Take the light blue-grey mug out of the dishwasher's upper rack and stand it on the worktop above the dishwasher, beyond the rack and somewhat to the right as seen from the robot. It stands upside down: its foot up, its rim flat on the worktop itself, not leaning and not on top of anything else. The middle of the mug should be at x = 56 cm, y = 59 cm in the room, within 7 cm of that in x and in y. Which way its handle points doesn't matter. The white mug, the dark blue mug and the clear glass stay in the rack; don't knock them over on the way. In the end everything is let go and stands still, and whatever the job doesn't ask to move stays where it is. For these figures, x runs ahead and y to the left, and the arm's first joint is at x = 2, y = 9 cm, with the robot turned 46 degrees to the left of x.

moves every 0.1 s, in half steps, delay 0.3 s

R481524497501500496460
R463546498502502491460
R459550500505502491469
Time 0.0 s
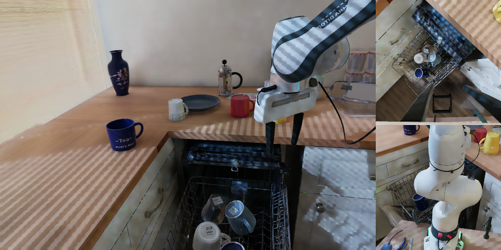C524 R563604423500600496587502550078e621483339

R463546503506502489488
R467544502506502487500
R459554500506502484500
R459560502506504484500
R464556506507504482500
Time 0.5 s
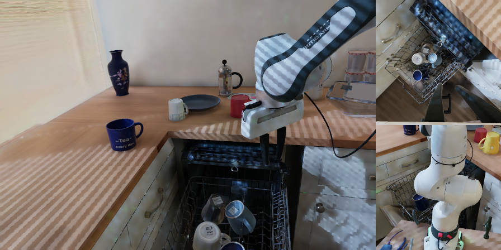C524 R554616421509600499587492549033e614484349

R460554501507504482500
R463556501507504482500
R466556503508504481500
R469558503507502482500
R468560504507502482500
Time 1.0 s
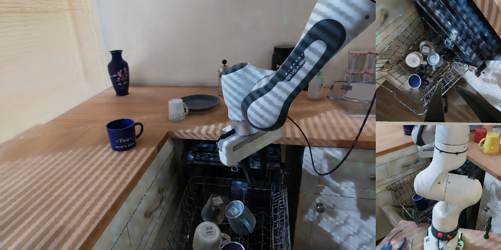C524 R544631421524597503586477545033e603490365

R472560505507504482500
R473560504507504482500
R476562504504502485500
R484558507505502488500
R489550507505502491500
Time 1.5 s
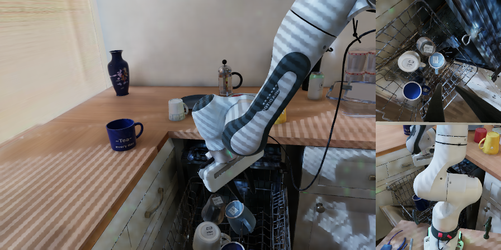C524 R537647420540592507582461541033e589501378

R491536505504500493500
R495526503
R501524506
R503524505
R499520504
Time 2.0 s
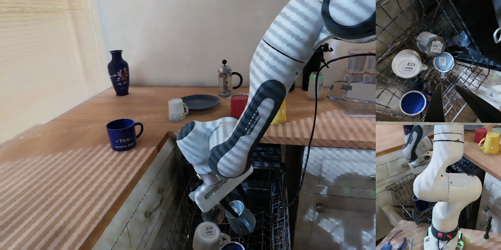C524 R534658420546588509580454540033e580511383

R497516503
R499514504
R502516504
R500516503
R499512502
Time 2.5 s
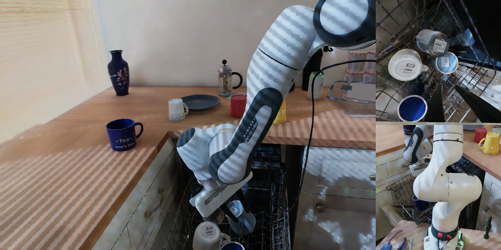C524 R535664421547588509579454540033e578515385

R497504503
R499500504
hold
hold
hold
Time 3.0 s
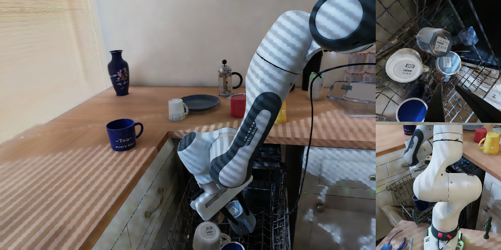C524 R535666421546588509580454540033e577516386

R503504503501502498500
R505510504
R505512504
R503512505
R505512504502502501500
R503510503
R504512501
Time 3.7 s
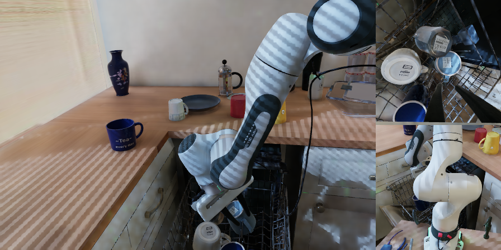C524 R536668421547588509579453539033e576517386

R504512501
R504512501499502502500
R506512502
R506510502
R506510499
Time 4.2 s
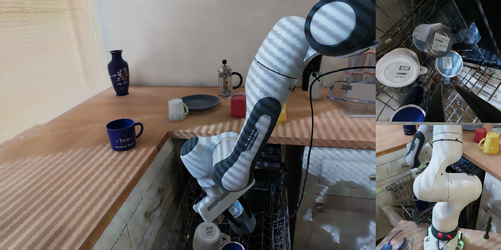C524 R537671422547588509580454538033e576518387

R504512498
R506512502
R506512502
R504512501
R504512501
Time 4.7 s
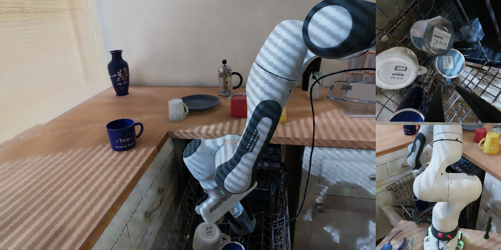C524 R538673422547588508580454538033e576520388

R504510501
R506512502
R504512501
R504512501
R504512501
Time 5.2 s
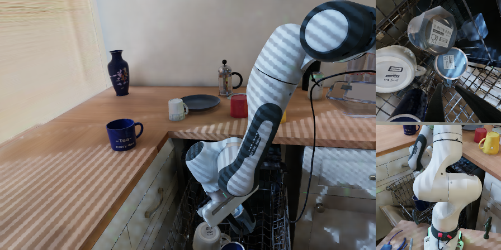C524 R540676422547588508580454538033e575521389

R506512502
R505510504
R502506501502500501466
R499502502502500501466
R500500500500500500481
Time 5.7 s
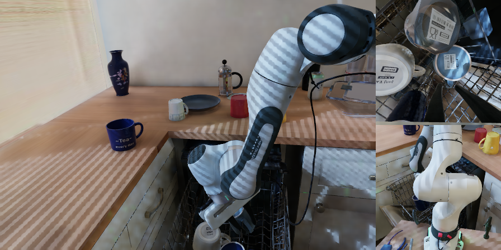C524 R541678423547588508580454538033e575522390

R500500500500500500486
R500500500500500500486
R500500500500500500486
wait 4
R501484496
R502468494
R503442490
R505428488
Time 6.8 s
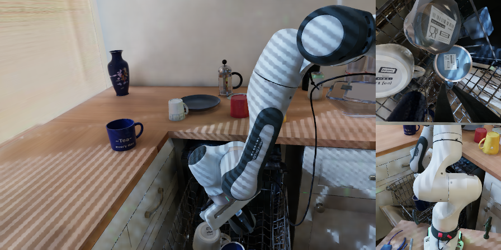C524 R541678423546588508581454537013e576521389

R504412485
R506404484
R510392482499500502490
R509384479499500504490
R508380484497502513490
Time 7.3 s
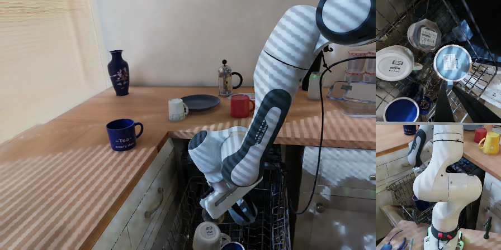C524 R542660420546588509581454537013e583509382

R506378489495500519490
R505382504494500523490
R503384513494500526490
R497392531494500529490
R496396546494500529490
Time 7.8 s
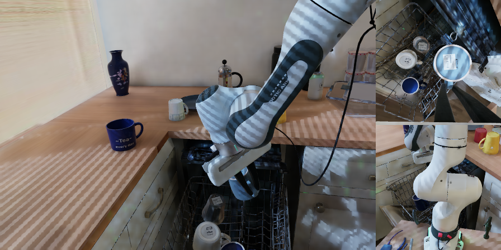C524 R543630418534594506586466538013e598492366

R495410569494500526490
R495420581494500526490
R496444580495500519490
R496464567496500515490
R493476559497498510490
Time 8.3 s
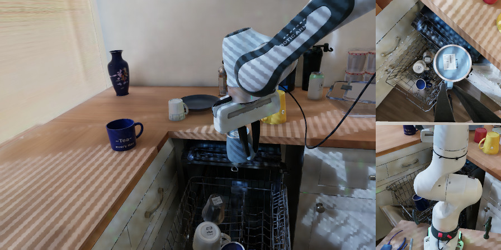C524 R542607430512599502591488539013e611485354

R493482543498498509490
R499484551
R495488556499500502490
R494486576499500502490
R501490555
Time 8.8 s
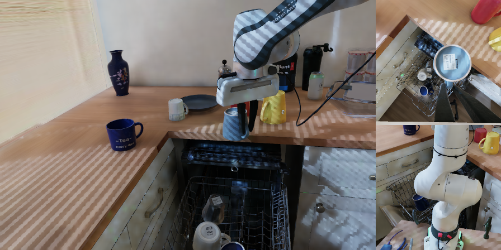C524 R541598447500600500592500540013e610487360

R499496548
R495500556
R497502578
R501502558
R498506546
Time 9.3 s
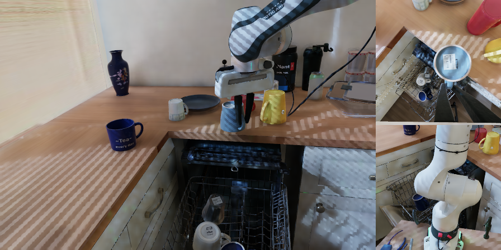C524 R540597462499600500592501540013e607490369

R497508544
R499514554
R501512545
R497508529
R496506520
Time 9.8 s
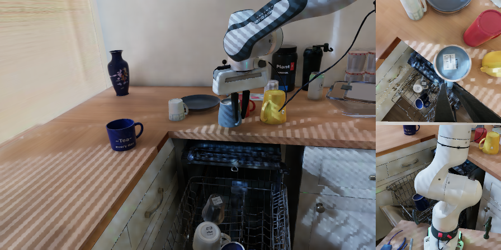C524 R540601477499600499592501539013e604496379

R500510518
R502508517
R500504516
R498504514
R500506513
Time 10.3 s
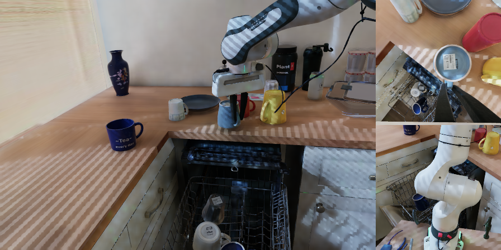C524 R540604482499600499592501539013e602500385

R501506514
R499502510
R499498507
R499496502
R500496500
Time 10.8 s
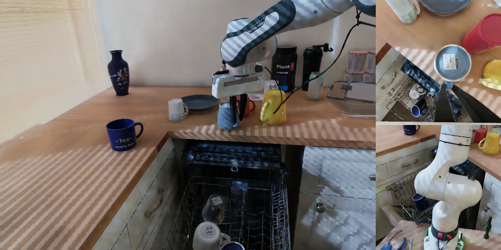C524 R540606484499600499592501540013e601502387

R500496500
R502496501
R500496500
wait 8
R500504500500500503490
R500510500
R499514502
R497514500
R496514502
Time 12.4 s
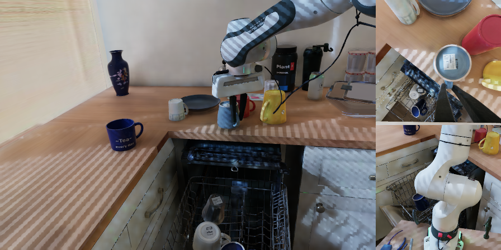C524 R540606485499600499592502539013e601502387

R499514502
R499520502
R500500500
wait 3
R500500500500500500530
R500500500500500500530
R500502500500500500523
R500506500
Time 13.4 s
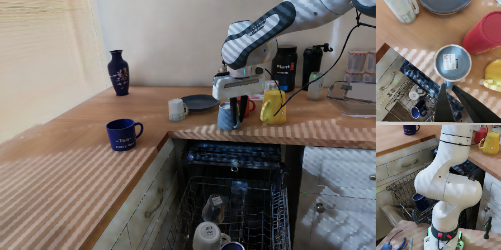C524 R540607485498600499592502539019e601502387

hold
hold
hold
R501484496
R504466493
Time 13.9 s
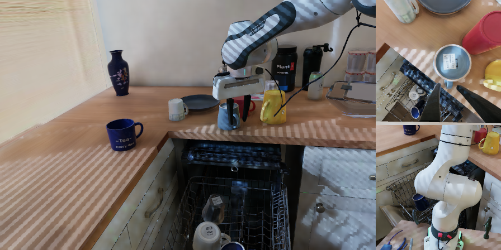C524 R540608485498600500592502540042e601502387

R506442487
R507432482
R508426481
R508420481
R506450487
R502486494
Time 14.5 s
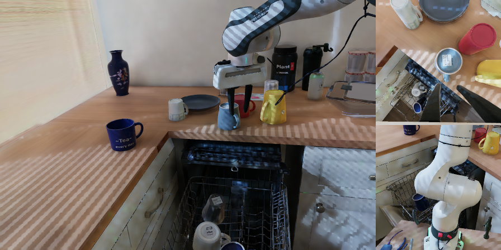C524 R541594482498600500592502539042e603498383

R500514500
R499506502
R501496498
R501496498
hold
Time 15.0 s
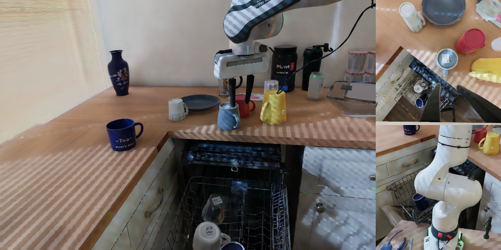C524 R542588481498600499592502539042e604496380

hold
hold
hold
hold
hold
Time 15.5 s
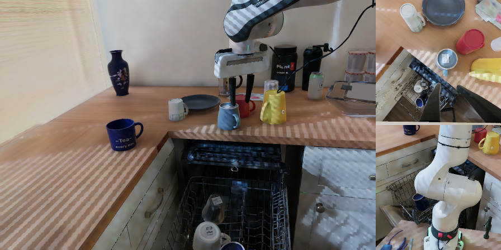C524 R542588481498600499592502540042e604496379

hold
hold
hold
hold
hold
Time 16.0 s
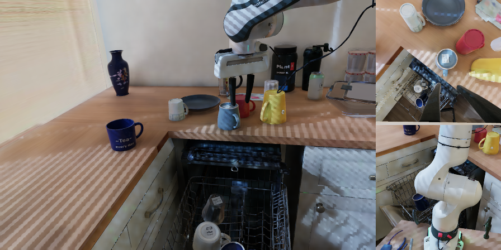C524 R542588481498600499592502539042e604496380

hold
hold
